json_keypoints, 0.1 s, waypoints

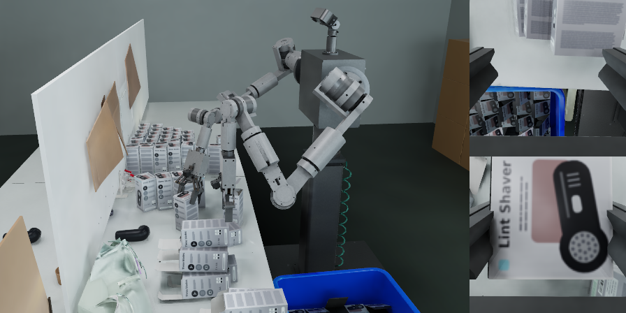R 539 88 134, 32 30 -90, 69 -72 0, 62. L 400 481 262, 2 1 -100, 2 -100 -1, 74. Camera 502 1778 935, -9 -94 -34, -100 10 0
{"right": {"points": [500.8, 52.3, 242.3, 510.3, 117.9, 134.1, 567.0, 58.5, 134.2]}, "left": {"points": [397.1, 479.5, 382.1, 400.6, 433.8, 261.6, 398.9, 528.0, 262.6]}}

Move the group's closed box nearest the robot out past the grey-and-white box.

{"right": {"points": [501.5, 51.8, 240.3, 510.7, 115.8, 132.1, 563.8, 60.1, 131.1]}, "left": {"points": [395.8, 477.5, 381.2, 399.1, 431.9, 260.6, 397.6, 526.1, 261.8]}}
